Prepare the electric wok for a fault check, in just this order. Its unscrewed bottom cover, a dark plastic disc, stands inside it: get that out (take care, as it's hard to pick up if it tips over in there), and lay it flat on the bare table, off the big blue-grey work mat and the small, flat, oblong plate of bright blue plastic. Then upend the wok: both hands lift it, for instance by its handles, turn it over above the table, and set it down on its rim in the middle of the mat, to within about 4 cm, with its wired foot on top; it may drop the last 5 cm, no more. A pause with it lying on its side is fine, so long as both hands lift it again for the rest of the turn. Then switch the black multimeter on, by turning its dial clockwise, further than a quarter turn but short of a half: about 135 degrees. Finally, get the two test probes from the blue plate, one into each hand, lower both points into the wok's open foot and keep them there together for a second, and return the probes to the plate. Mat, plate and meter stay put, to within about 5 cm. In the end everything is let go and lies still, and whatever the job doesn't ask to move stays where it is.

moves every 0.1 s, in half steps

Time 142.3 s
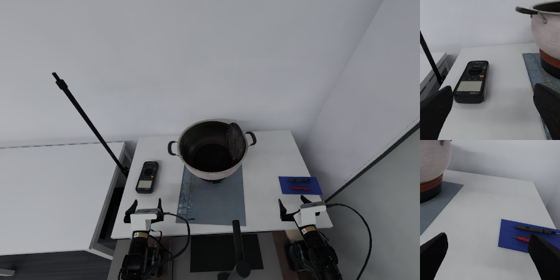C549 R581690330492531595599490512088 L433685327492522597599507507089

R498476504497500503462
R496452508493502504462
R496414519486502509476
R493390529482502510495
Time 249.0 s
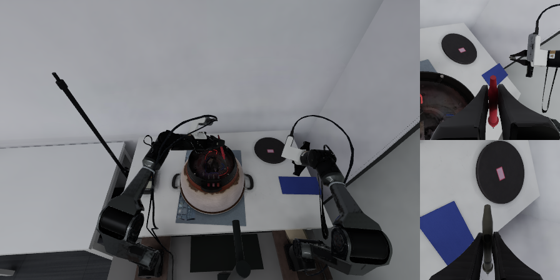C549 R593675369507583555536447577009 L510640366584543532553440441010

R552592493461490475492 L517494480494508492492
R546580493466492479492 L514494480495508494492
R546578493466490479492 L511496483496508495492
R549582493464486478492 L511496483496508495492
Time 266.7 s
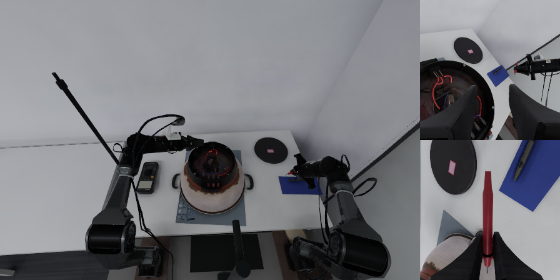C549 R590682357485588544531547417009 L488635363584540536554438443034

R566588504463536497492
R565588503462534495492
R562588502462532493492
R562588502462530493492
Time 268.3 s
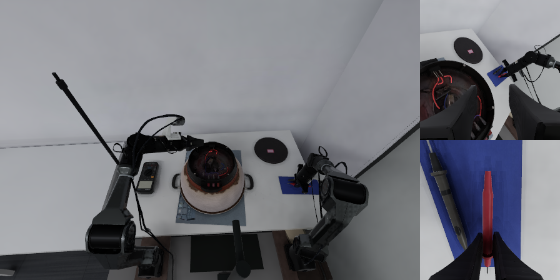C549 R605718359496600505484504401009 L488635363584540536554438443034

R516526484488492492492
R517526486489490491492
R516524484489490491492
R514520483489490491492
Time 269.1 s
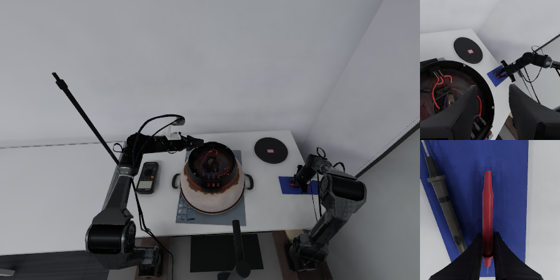C549 R606721360497600505484504401009 L488635363584540536554438443034

R510510481489490493492
R507508486493494495492
R504504489496496498492
R501502492
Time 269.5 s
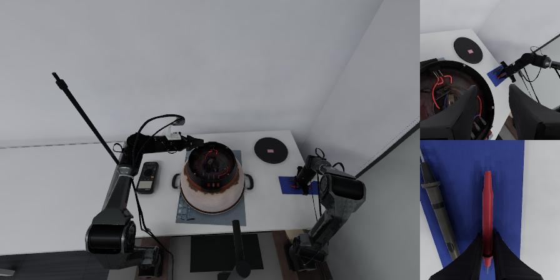C549 R608722358500600502488502401009 L488635363584540536554438443034

hold
hold
hold
hold
R500498500500500500518
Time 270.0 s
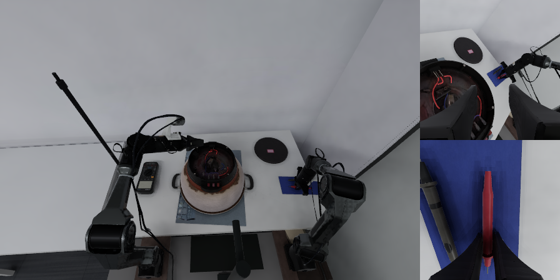C549 R607722358500600501488501401011 L488635363584540536554438443034

R500498500500500500518
R500498500500500500512
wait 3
R501496502
R501492502
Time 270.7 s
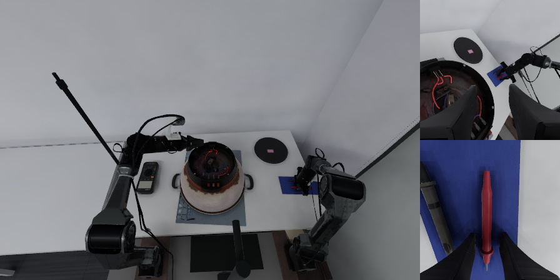C549 R607722357499600500488500401025 L488635363584540536554438443034

R501474502
R501456504
R502428506
R504410507
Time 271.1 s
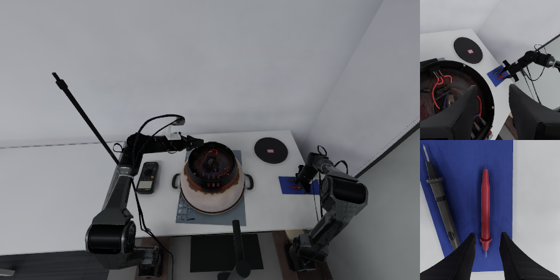C549 R607715357499600500488500401025 L488635363584540536554438443034

R502412506
R503422503
R503450503
R503474503
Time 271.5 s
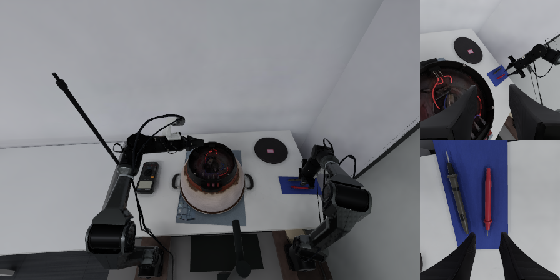C549 R607705357499600500488500401025 L488635363584540536554438443034

R504488505
R502492506
R504492507
R504492507
R502494506
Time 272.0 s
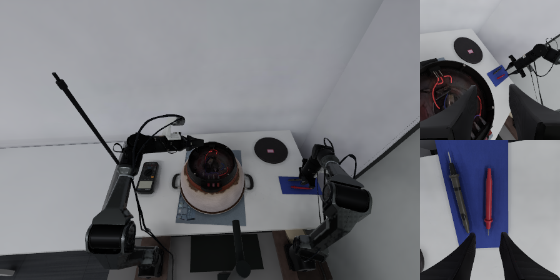C549 R607704357499600500488500401025 L488635363584540536554438443034

R503496503
hold
hold
hold
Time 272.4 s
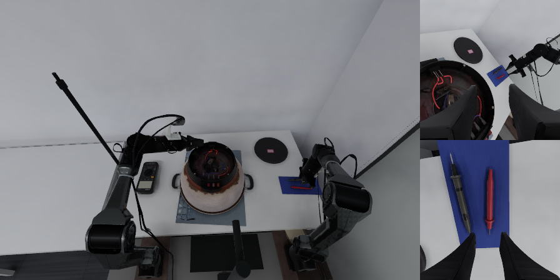C549 R608704358500600501488501401025 L488635363584540536554438443034

hold
hold
hold
hold
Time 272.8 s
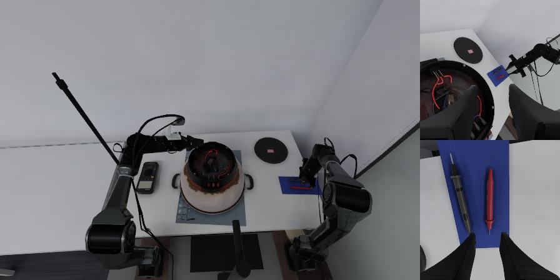C549 R608704358500600501488501401025 L488635363584540536554438443034

hold
hold
hold
hold
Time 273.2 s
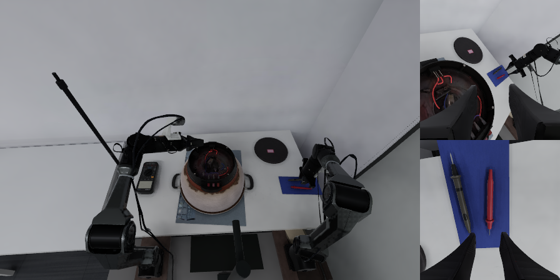C549 R608704358500600501488501401025 L488635363584540536554438443034

done
